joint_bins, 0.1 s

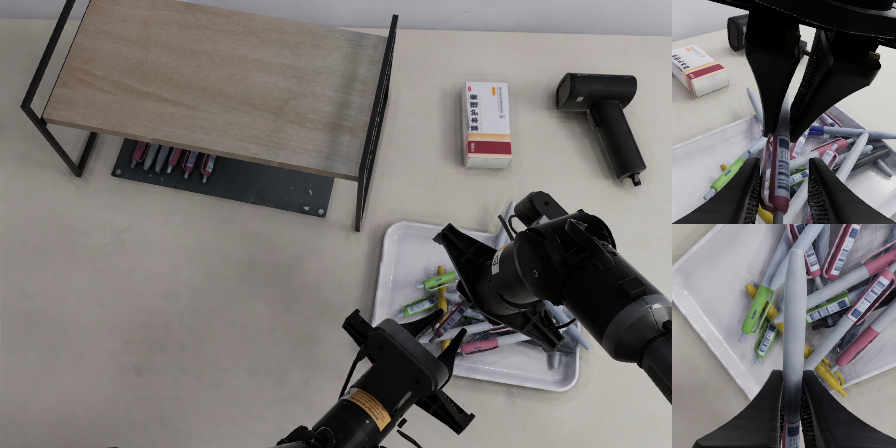R joints 25 98 -63 5 51 64, 299 -145 126, 14 15 -98, -65 -73 -20, 9. L joints -70 117 -49 -38 -46 14, 258 -111 126, 71 -62 -33, -65 -76 1, 26. Camera 81 0 877, 37 2 -93, 5 -100 0

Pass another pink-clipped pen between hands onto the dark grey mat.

128 128 128 128 128 128 0 128 128 128 128 128 128 68
